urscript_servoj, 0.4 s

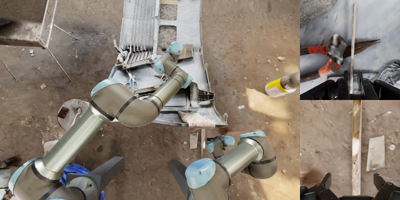R joints 23 31 69 -190 -90 -67, 275 -593 210, -1 0 -100, 0 100 0, 87. L joints 53 -2 36 -121 -87 -9, 753 -106 608, -1 8 -100, 46 88 6, 22. Camera 286 -15 1715, 21 1 -98, 7 -100 0
servoj([0.3961, 0.5368, 1.2000, -3.3178, -1.5766, -1.1607]) # right
rq_move(2) # right
servoj([0.9177, -0.0409, 0.6280, -2.1056, -1.5250, -0.1565]) # left
rq_move(192) # left

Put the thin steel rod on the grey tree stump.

rq_move(0) # right
servoj([0.9193, -0.0413, 0.6273, -2.1053, -1.5254, -0.1554]) # left
rq_move(254) # left
